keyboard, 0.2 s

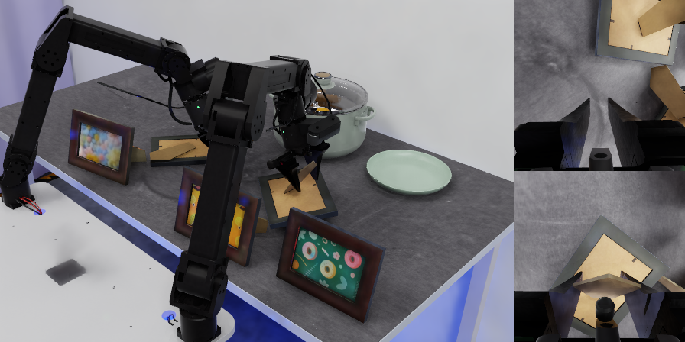R 108 676 1116, 24 96 -12, -73 10 -68, 49. L -75 680 1232, 43 87 -25, 16 -35 -92, 23. Camera 772, 0 50 86, 100 -1 0

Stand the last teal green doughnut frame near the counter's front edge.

R> a12 r3 w11 i2 q12 l2 x42 L> a45 r21 w12 k5 q6 j4 z22
